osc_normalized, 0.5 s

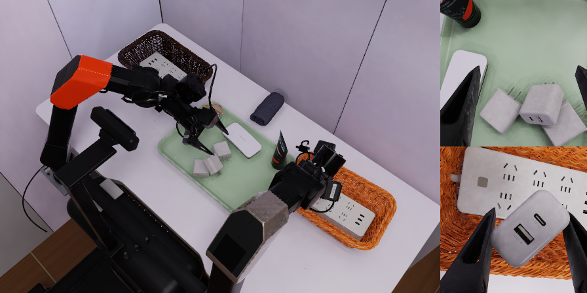R 386 -342 159, 63 -2 -78, 25 -94 22, 47. L 298 -57 163, 25 -74 -63, -97 -15 -21, 70. Camera -163 -492 1115, 40 37 -84, 68 -74 0

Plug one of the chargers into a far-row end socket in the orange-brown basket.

[0.121, -0.161, -0.067, 0.107, -0.016, -0.557, 0.96, -0.013, 0.132, -0.015, 0.017, 0.147, 0.318, -0.50]
